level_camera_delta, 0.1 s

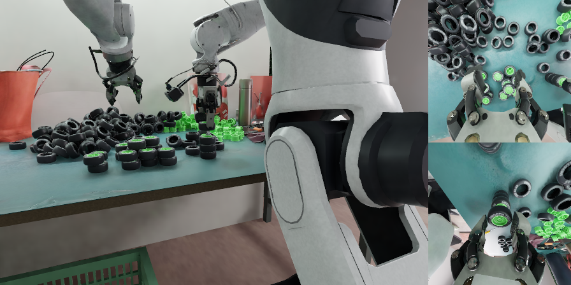R -21 141 856, 0 100 0, -34 0 94, 52. L -266 72 880, -7 83 56, 99 0 12, 63. Camera 248, 0 23 97, 100 0 0

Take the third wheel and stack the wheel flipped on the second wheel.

R502503501500500500483 L500500500500500500501
